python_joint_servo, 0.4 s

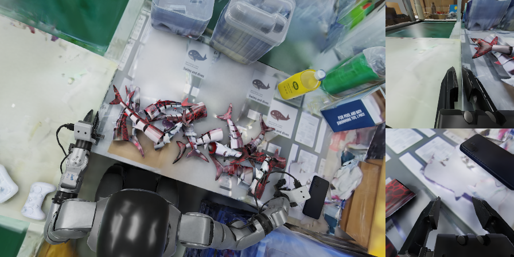R joints 7 -52 -45 36 50 41 -1, 123 -563 11, 39 -61 -69, -84 -54 1, 61. L joints 17 23 2 -25 -20 11 4, 278 196 23, 97 -4 -24, -5 -100 0, 13. Camera 149 27 875, 16 -20 -97, 15 -96 22
right.servo_j([0.115, -0.914, -0.782, 0.636, 0.880, 0.724, -0.011])
right.gripper.move(0.061)
left.servo_j([0.297, 0.400, 0.034, -0.441, -0.342, 0.194, 0.061])
left.gripper.move(0.013)

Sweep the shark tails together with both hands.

right.servo_j([0.095, -0.758, -0.707, 0.422, 0.824, 0.557, -0.071])
right.gripper.move(0.060)
left.servo_j([0.117, 0.351, -0.133, -0.410, -0.259, 0.286, 0.109])
left.gripper.move(0.012)
